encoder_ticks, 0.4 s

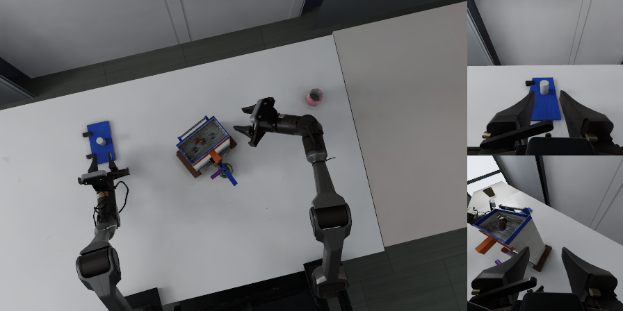R joints 0 124 -103 64 62 -79, 533 -154 187, 39 75 -53, 80 -56 -21, 61. L joints 2 129 -57 7 -54 -8, 541 320 60, 97 -2 -24, -2 -100 -2, 47. Camera 237 -64 1499, 15 -3 -99, -22 -98 0
2051,3463,873,2777,2748,1154,61,2071,3515,1402,2127,1428,1960,47

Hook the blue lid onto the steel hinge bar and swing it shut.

2051,3463,873,2777,2748,1154,60,2070,3538,1379,2122,1443,1953,47
